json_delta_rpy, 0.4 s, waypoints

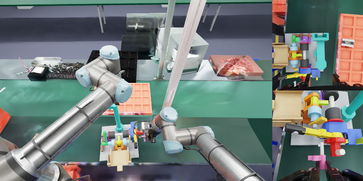R 354 -38 116, 11 28 -96, 98 12 14, 14. L 450 143 341, 1 -1 -100, 99 13 1, 48. Camera -59 10 974, 68 4 -73, 5 -100 0

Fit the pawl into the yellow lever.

{"right": {"position": {"x": 0.6, "y": 3.9, "z": -7.5}, "rotation": {"roll": 0.0, "pitch": -0.1, "yaw": 0.0}, "grip": 0.00}, "left": {"position": {"x": -0.2, "y": 0.0, "z": 0.0}, "rotation": {"roll": 0.0, "pitch": 0.0, "yaw": 0.4}}}
